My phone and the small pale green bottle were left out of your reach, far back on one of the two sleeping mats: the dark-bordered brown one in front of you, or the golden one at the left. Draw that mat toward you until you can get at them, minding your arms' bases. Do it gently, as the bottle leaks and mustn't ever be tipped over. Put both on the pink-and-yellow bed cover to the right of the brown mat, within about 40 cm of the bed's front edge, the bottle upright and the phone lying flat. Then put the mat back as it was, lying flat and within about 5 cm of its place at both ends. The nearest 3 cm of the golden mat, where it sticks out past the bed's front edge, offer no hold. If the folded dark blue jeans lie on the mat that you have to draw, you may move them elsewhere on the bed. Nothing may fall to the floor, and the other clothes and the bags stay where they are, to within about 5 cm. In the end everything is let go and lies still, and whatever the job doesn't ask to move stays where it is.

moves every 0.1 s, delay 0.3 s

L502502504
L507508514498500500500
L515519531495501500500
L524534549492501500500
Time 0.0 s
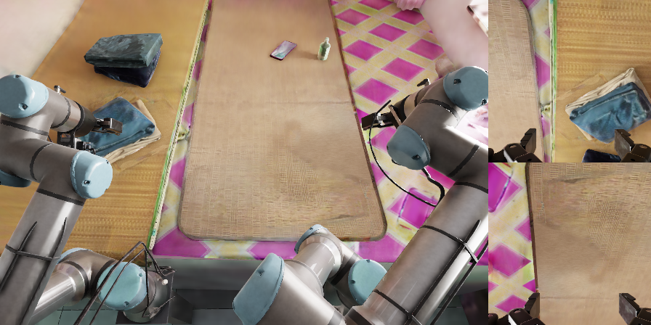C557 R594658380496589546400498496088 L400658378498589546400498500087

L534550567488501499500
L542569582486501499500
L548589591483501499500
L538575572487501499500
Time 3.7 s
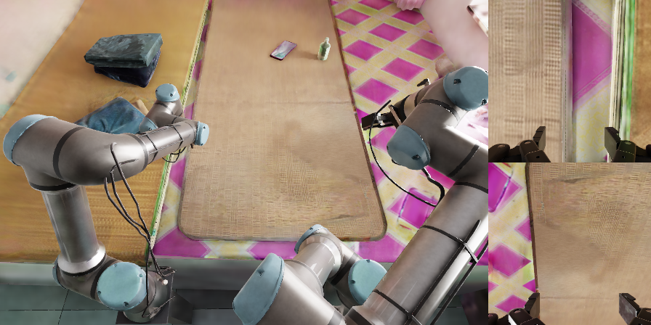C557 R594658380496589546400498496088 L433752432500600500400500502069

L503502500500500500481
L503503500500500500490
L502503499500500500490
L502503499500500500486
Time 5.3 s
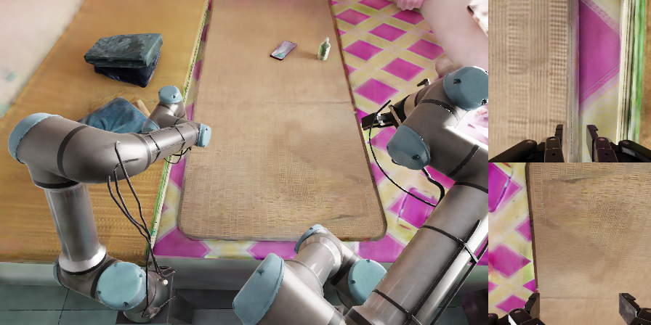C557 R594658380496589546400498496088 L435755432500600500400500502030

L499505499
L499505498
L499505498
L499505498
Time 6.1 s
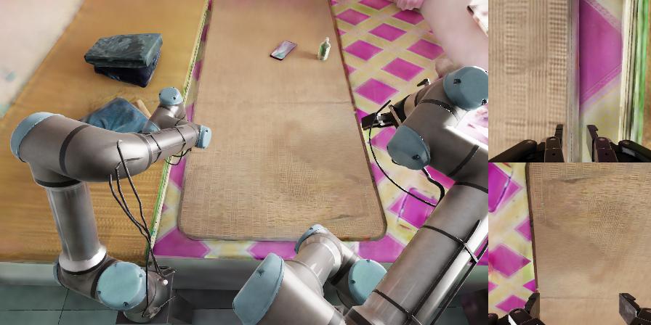C557 R594658380496589546400498496088 L435756432500600500400500502030

L499504499
L499505499
L499505499
L499504499
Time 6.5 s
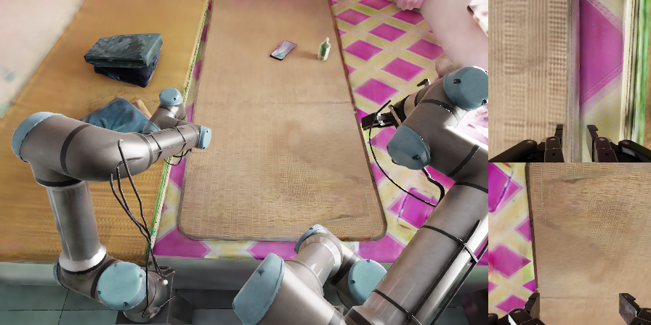C557 R594658380496589546400498496088 L435757432500600500400500502030

L499504499
L499505499
L499505499
L499505499
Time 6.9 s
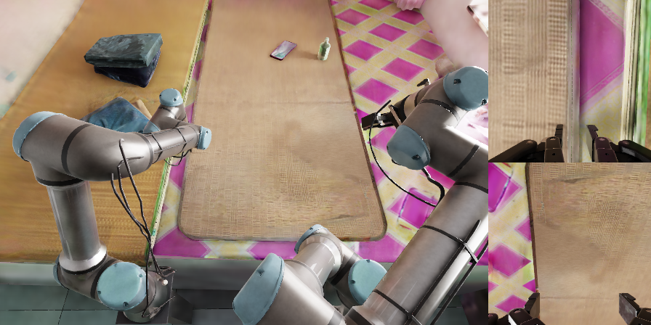C557 R594658380496589546400498496088 L435758432500600500400500502030

L499504499
L500504499
L500504499
L500504499
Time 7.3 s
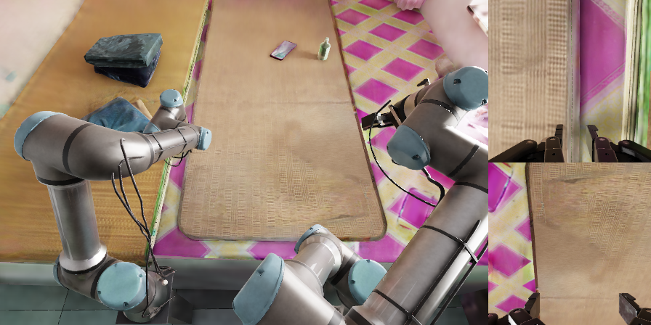C557 R594658380496589546400498496088 L435759432500600500400500502030

L499504499
L499503499
L500503499
L500504499
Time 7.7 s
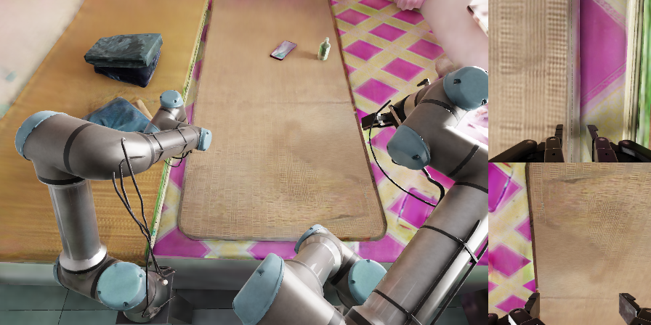C557 R594658380496589546400498496088 L435760432500600500400500502030

L500504499
L500505499
L500503500
L500502500
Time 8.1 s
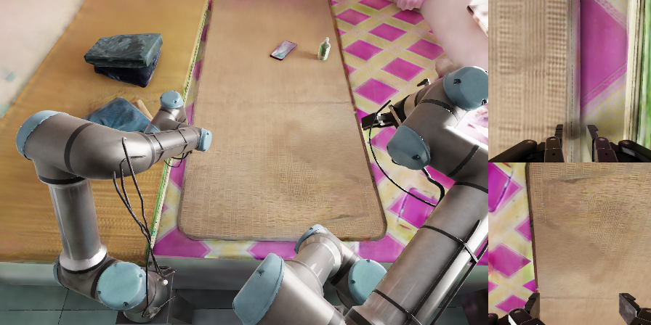C557 R594658380496589546400498496088 L435760432500600500400500502030

hold
hold
hold
hold
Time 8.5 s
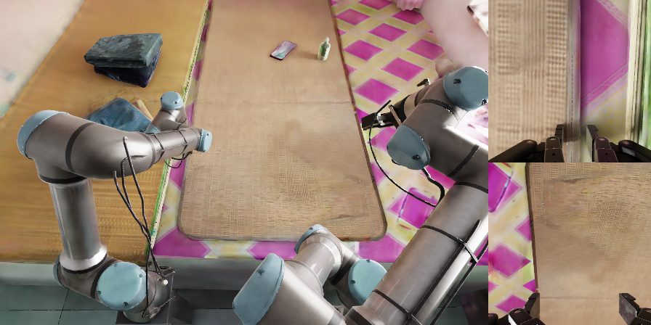C557 R594658380496589546400498496088 L435761432500600500400500502030

L500501500
hold
L500502500
L500503500
L500500500
hold
L500499499
L499498499
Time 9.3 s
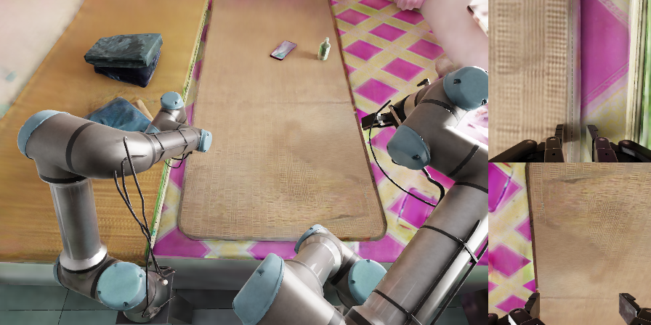C557 R594658380496589546400498496088 L435761432500600500400500502030

L499497499
L499496499
L499496499
L500496500
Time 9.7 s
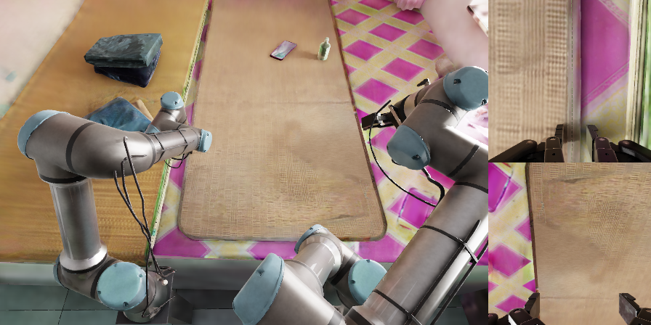C557 R594658380496589546400498496088 L435762432500600500400500502030

L500496500500500500470
L500496501500500500470
L500497501500500500470
L500498501
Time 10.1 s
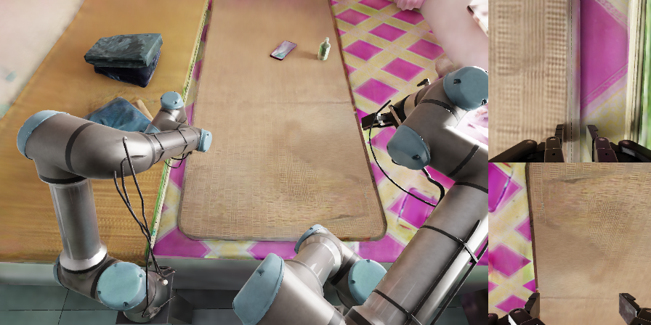C557 R594658380496589546400498496088 L435761432500600500400500502030

L500499501500500500476
L500500500500500500491
L500500500501500500491
L500500500501500500491
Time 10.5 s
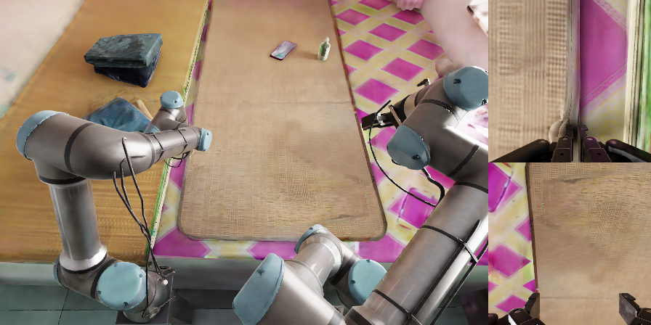C557 R594658380496589546400498496088 L435760432500600500400500502009

hold
hold
R503502502
R510507509498500500500
R521515519496501501500
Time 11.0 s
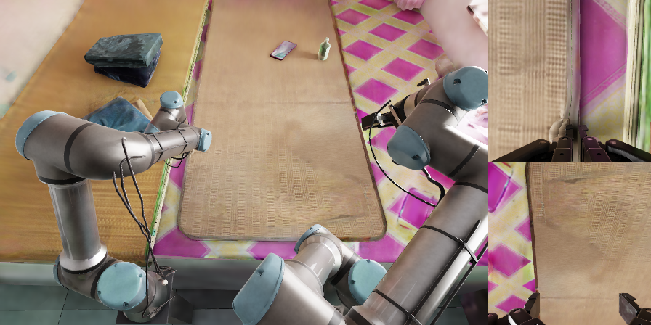C557 R594658380496589546400498496088 L435760432500600500400500502009

R533527531493501501500
R545541543490502501500
R554556555488502501500
R561574564486502501500
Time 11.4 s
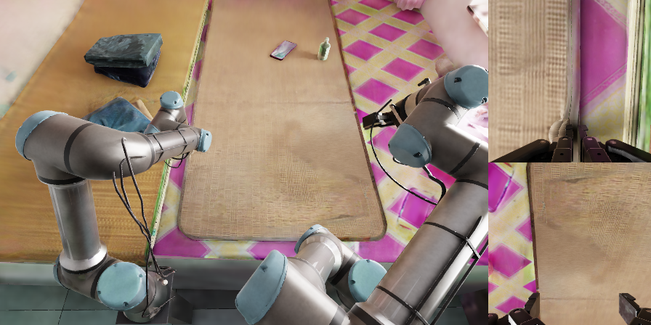C557 R595659381496589545400498496088 L435760432500600501400500502009

R564591570484502501500
R549575555487501500500
R547588557487501500500
R544601557486501500500
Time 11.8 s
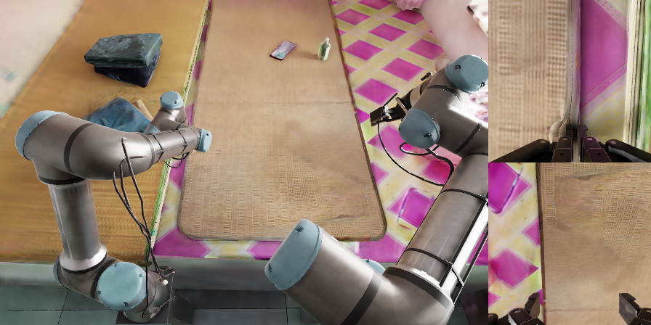C557 R606669392496592538400496498088 L435760432500600501400500502009

R534583545489501500500
R533599546487501499500
R530611545486501498500
R527626544485501498500
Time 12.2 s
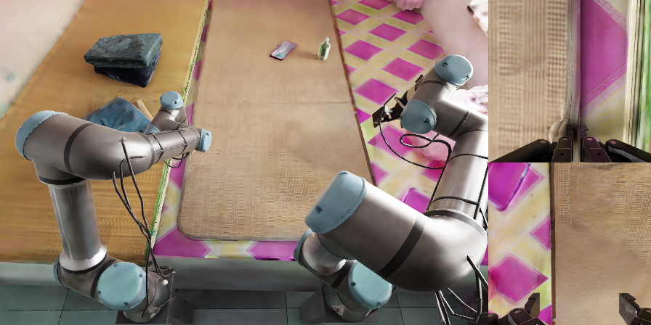C557 R620693408496597525400496499088 L435760432500600501400500502009

R519602534488501498500
R515605529489500498500
R510603523489500498500
R507601519490500498500
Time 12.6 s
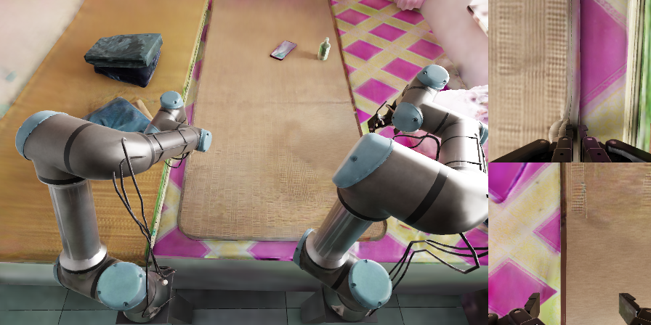C557 R627714418497599516400497501088 L435760432500600501400500502009

R505591515491500498500
R503571510493500498500
R501547506495500499500
R500528504497500499500
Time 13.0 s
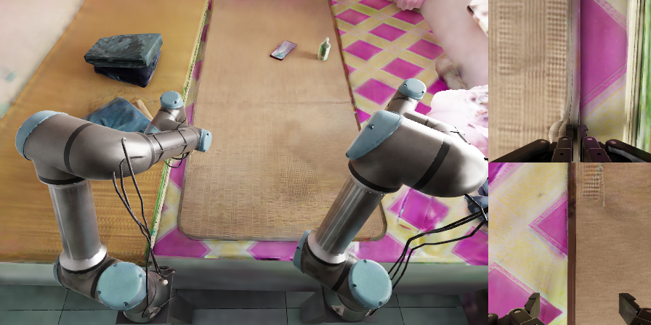C557 R631743426498600505400498501088 L435760432500600501400500502009

R500515502
R500507501
R500503501
hold
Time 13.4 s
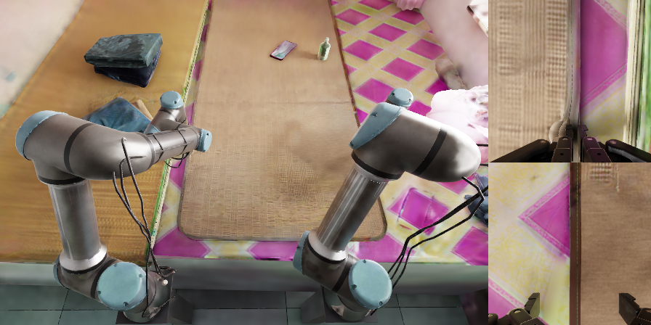C557 R631756427500600501400500501088 L435760432500600501400500502009

hold
hold
hold
hold
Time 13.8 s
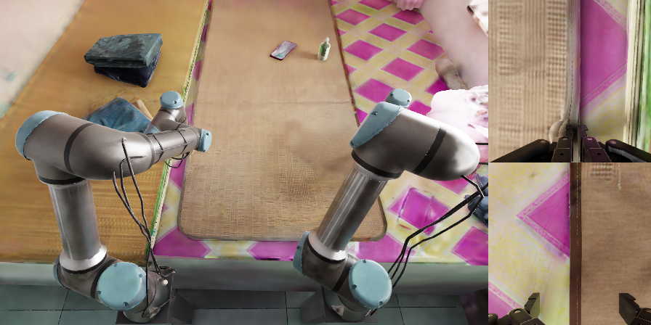C557 R631758428500600500400500501088 L435760432500600501400500502009

R501501500500500500486
R501502500500500500486
R501502500500500500471
R502503500500500500471
R502503499500500500466
R502503499500500500471
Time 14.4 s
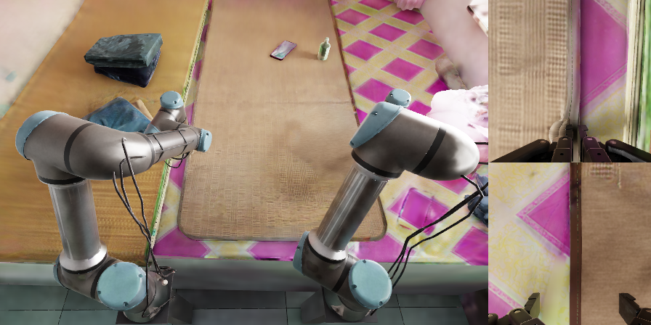C557 R631758428500600500400500501088 L435760432500600501400500502009

R502504499500500500470
R502504499500500500476
R501504499500500500481
R501504499500500500486
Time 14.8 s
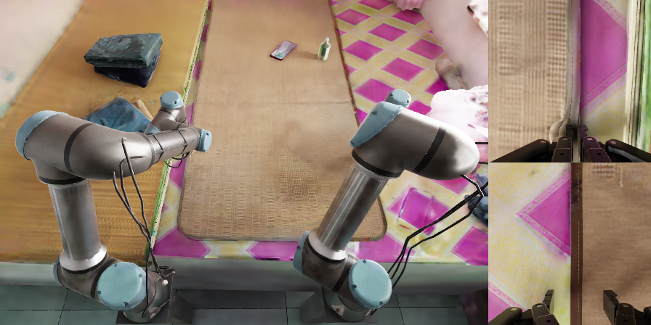C557 R632758428500600500400500501054 L435760432500600501400500502009

R501504499500500500492
R501504498
R500505498
R500505498
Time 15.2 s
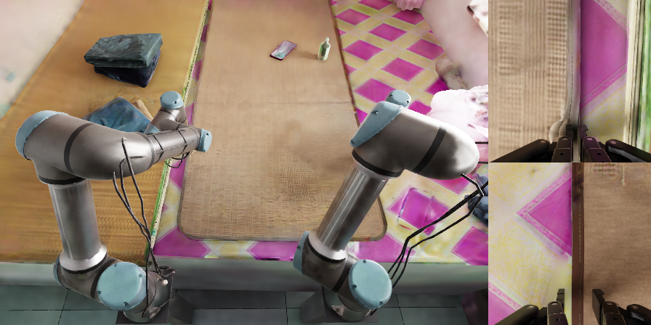C557 R632759428500600500400500501034 L435760432500600501400500502009

R500505498
R500504499
R500504499
R500504499
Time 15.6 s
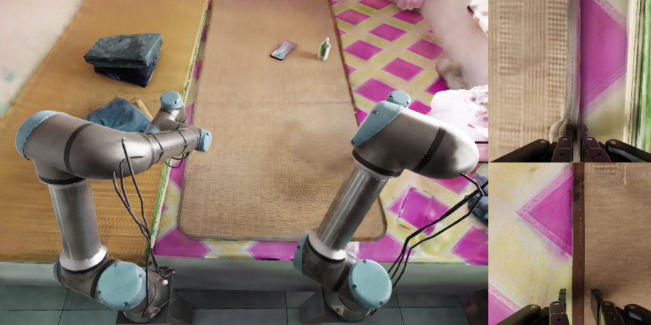C557 R632760428500600500400500501031 L435760432500600501400500502009

R500504499
R500504498
R500504498
R500504498
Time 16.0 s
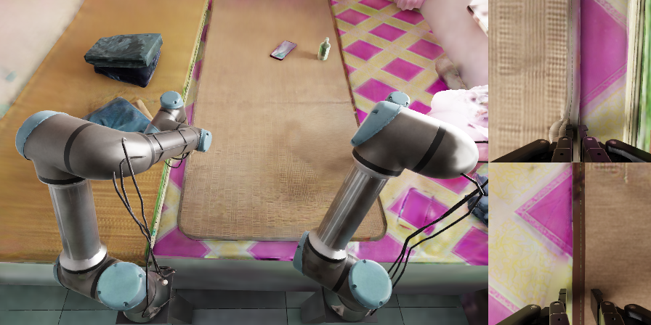C557 R632761428500600500400500501031 L435760432500600501400500502009

R500504498
R500505499
R500505499
R500500500
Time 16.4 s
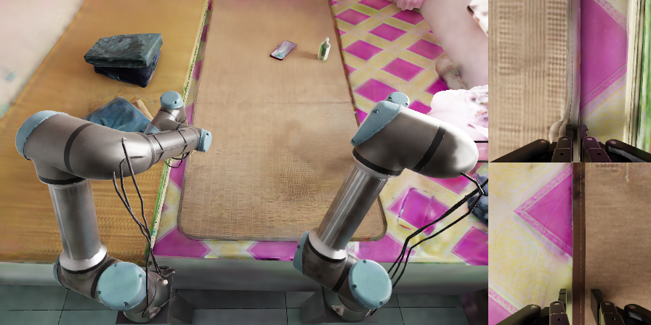C557 R632761428500600500400500501031 L435760432500600501400500502009

hold
R500499499
R499498499
R499497499
R499498499
R499497499500500500470
R500497499500500500470
R500498499500500500470
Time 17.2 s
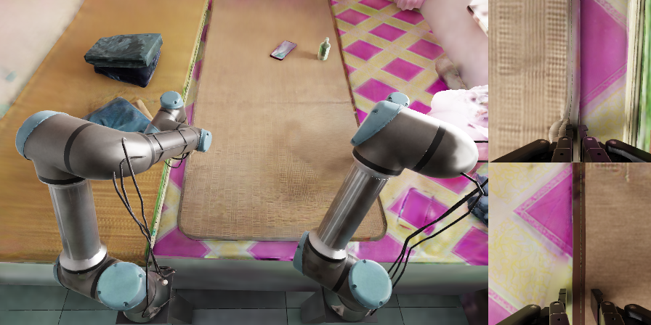C557 R632762428500600500400500501031 L435760432500600501400500502009

hold
R499499500500500500480
R498500500501500500491
R498500500501500500491
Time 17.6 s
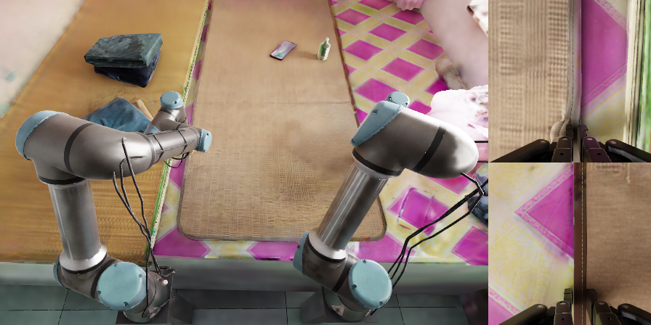C557 R632761428501600500400501501015 L435760432500600501400500502009

R498500500501500500491
hold
hold
hold
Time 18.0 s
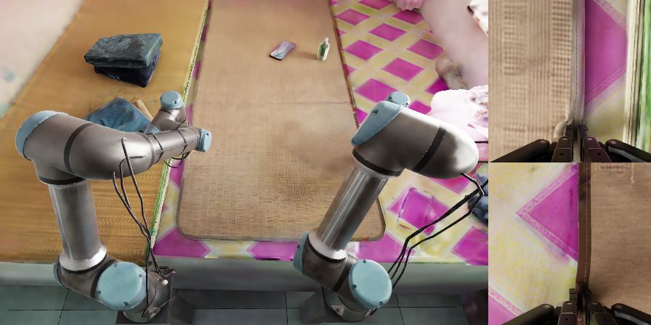C557 R632761428501600500400501501010 L435760432500600501400500502009

hold
R499500498 L500500497
R499499495 L500499495
R499498490 L500498490
R499498485 L500497485
R499497481 L501496482
R500497478 L501495479
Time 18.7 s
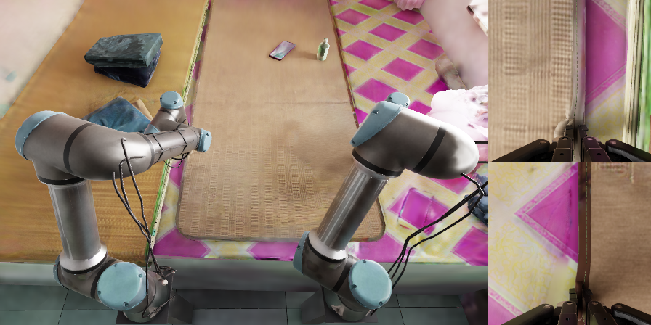C557 R632761427501600501400501502010 L435760432500600501400500502009

R500497482 L501496483
R500497481 L501495483
R500496480 L501494482
R500497484 L501495486
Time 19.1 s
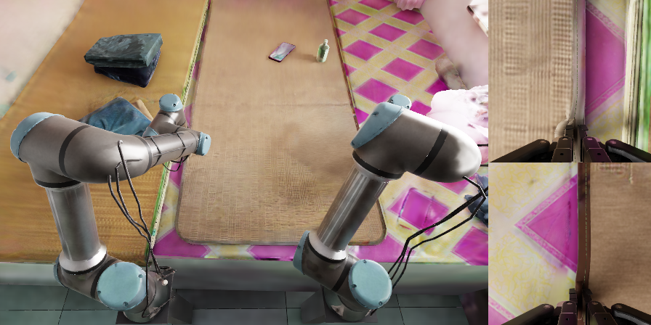C557 R632760424501600501400501501010 L435760427500600500400500502009

R500495482 L501493484
R500494482 L500492483
R500495485 L500493487
R500493484 L500491485
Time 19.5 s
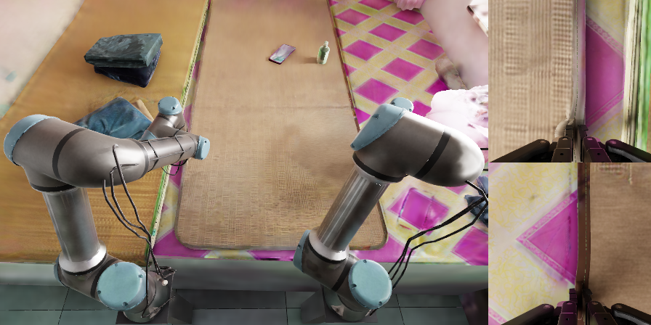C557 R632759419501600501400501501010 L435759423500600500400500502009

R500491483 L501489485
R500488481 L501486483
R500486480 L501484482
R500484481 L500482483
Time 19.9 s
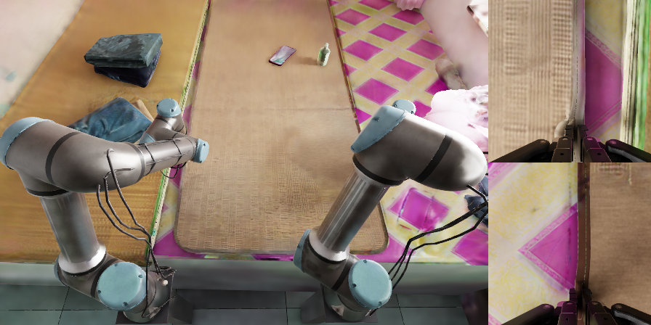C557 R632758416501600501400501501010 L435758420500600500400500502009

R500483482 L500480484
R500481484 L500479485
R500480485 L500478486
R500479486 L501477488
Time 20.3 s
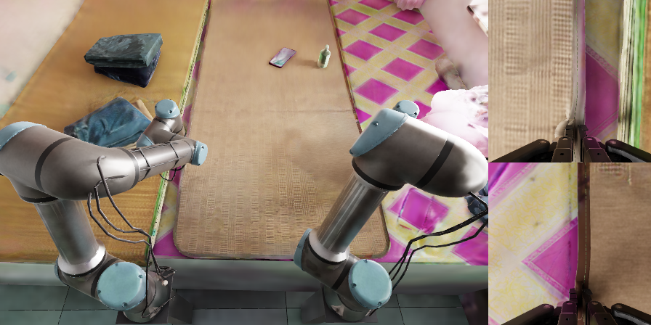C557 R632754412501600501400501501010 L435754415500600500400500502009

R500478487 L501476488
R500478488 L501476489
R500477488 L500476489
R500478489 L500476490
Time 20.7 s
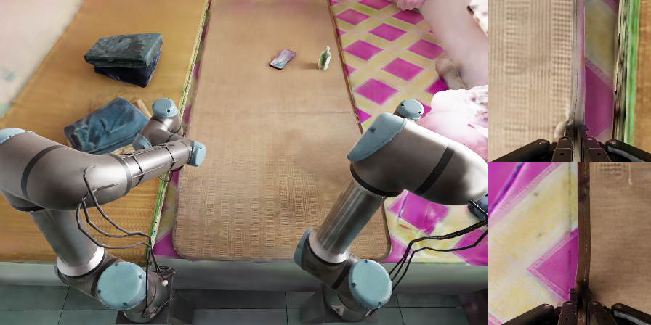C557 R632750408501600501400501501010 L434750412500600501400500502009

R500478489 L500477490
R500480490 L500479491
R500482490 L500481491
R500487493 L501486494
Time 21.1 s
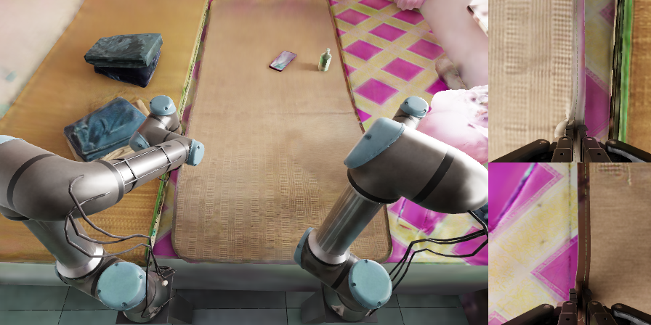C557 R631744406501600501400501501009 L435744410500600501400500502009

R500492495 L501490496
R500496497 L501494498
R500498498 L501497499
L501498499
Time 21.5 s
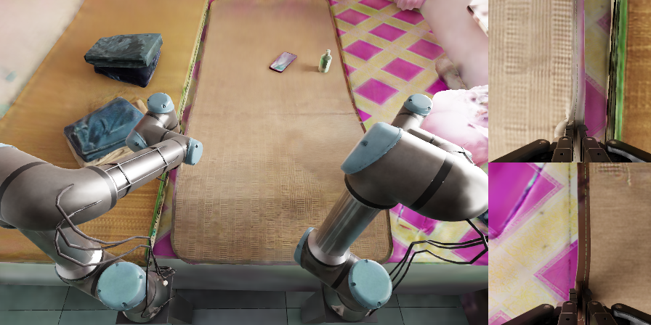C557 R631739403501600501400501501009 L434739407500600501400500502009

hold
hold
hold
hold
hold
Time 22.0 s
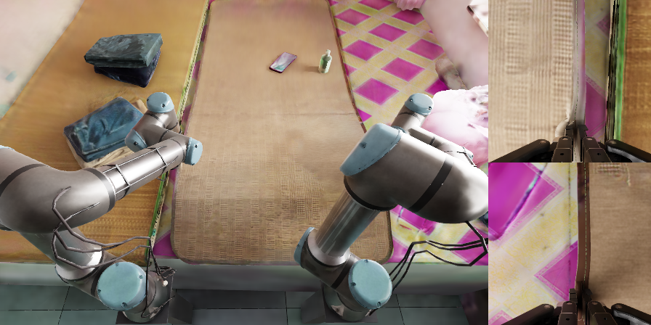C557 R631738403501600501400501501009 L435738407500600501400500502009

hold
R500497498 L499497498
R500494496 L499494497
R500491494 L499491495
R500489493 L500489493
R500487492 L500488492
R500487492 L500487491
R500486492 L500487491
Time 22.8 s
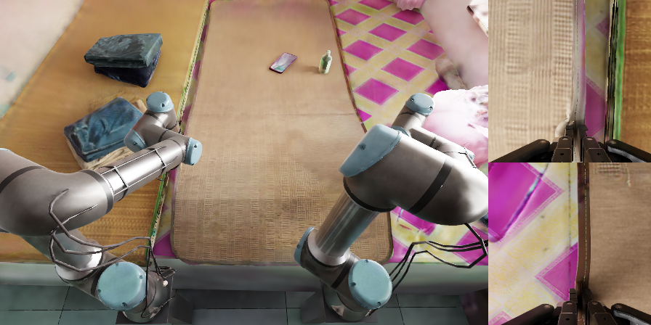C557 R631737402501600501400501501009 L435736406500600501400500502009

R500486492 L500486491
R500486492 L500486491
R500486492 L499486491
R500486491 L499487491
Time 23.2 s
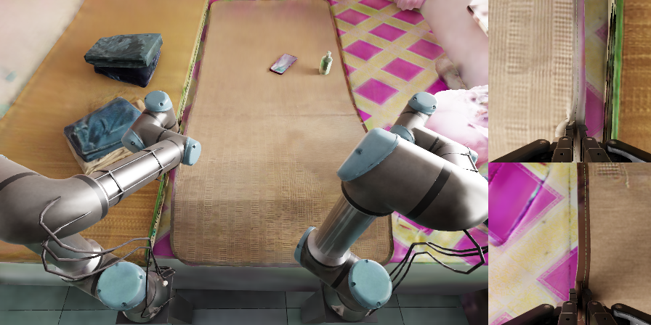C557 R631734400501600501400501501009 L435733404500600501400500502008

R500486491 L499487491
R500486491 L500487491
R500486492 L500486491
R500486492 L500486492
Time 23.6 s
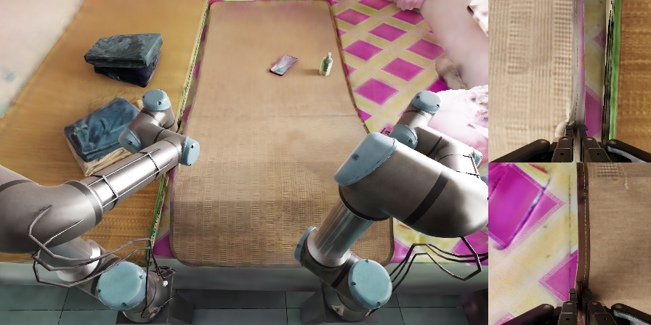C557 R631731398501600501400501501009 L435730402500600501400500502008

R499486492 L500486492
R500485492 L500486492
R500485492 L500486492
R500485492 L500485492
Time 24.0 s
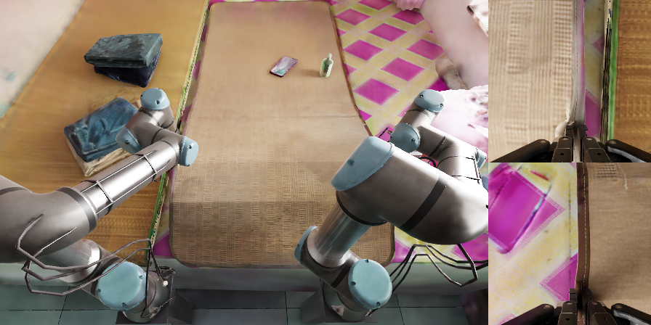C557 R631728396501600501400501501009 L435727400500600501400500502008

R500485493 L500485492
R500485493 L500485492
R500485493 L500485492
R500485493 L500485492
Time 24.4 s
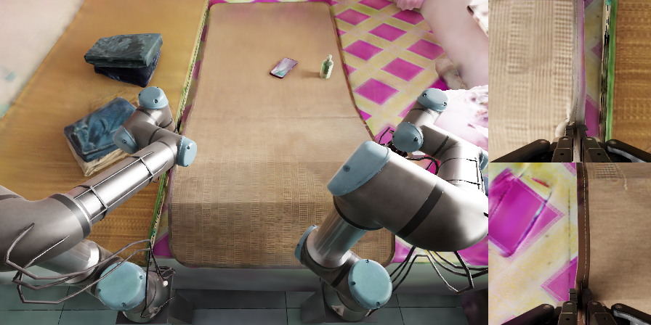C557 R631725393501600501400500501009 L434724398500600501400500502008

R500485493 L500485493
R501485493 L500485493
R501485493 L500485493
R501484492 L500485493
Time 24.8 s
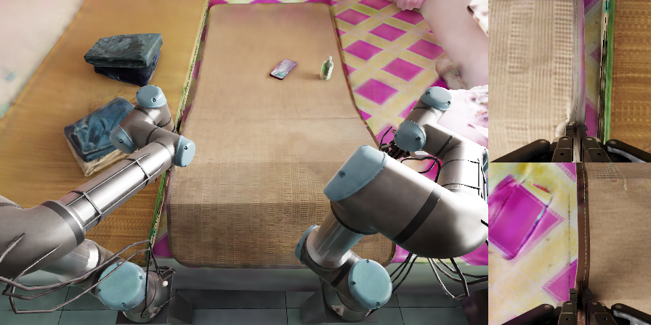C557 R631721391501600501400501501009 L434720396500600501400500502008

R501484492 L500485493
R500484492 L500485493
R500485493 L500485493
R500485493 L500485493
